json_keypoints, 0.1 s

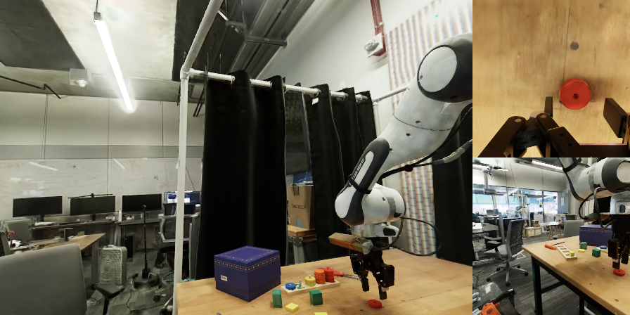R 489 -171 39, 0 0 -100, 100 -9 0, 53. Camera -44 499 369, 91 -40 14, -40 -92 -5
{"arm": {"points": [488.8, -171.6, 159.0, 452.7, -167.7, 38.9, 525.8, -174.4, 39.1]}}

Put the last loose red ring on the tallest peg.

{"arm": {"points": [489.2, -170.9, 144.7, 453.3, -166.9, 24.6, 525.9, -173.6, 24.8]}}
